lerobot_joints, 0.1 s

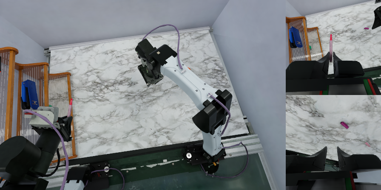R joints 29 127 120 -72 -1 12, 383 -81 121, 14 12 -98, 30 -95 -7, 38. L joints -10 43 56 -43 0 5, 245 269 272, 86 -13 -49, -19 -98 -8, 11. Camera 149 -1 766, 27 -4 -96, -16 -99 0
{"right_j1.pos": 28.7, "right_j2.pos": 126.7, "right_j3.pos": 120.4, "right_j4.pos": -72.2, "right_j5.pos": -0.6, "right_j6.pos": 11.5, "right_grip.pos": 44, "left_j1.pos": -9.7, "left_j2.pos": 42.8, "left_j3.pos": 56.5, "left_j4.pos": -42.7, "left_j5.pos": -0.1, "left_j6.pos": 5.4, "left_grip.pos": 13}

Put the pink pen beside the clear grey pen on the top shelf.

{"right_j1.pos": 28.2, "right_j2.pos": 129.6, "right_j3.pos": 121.8, "right_j4.pos": -69.8, "right_j5.pos": -3.0, "right_j6.pos": 1.1, "right_grip.pos": 45, "left_j1.pos": 4.5, "left_j2.pos": 44.5, "left_j3.pos": 62.1, "left_j4.pos": -46.8, "left_j5.pos": 14.6, "left_j6.pos": 14.3, "left_grip.pos": 0}
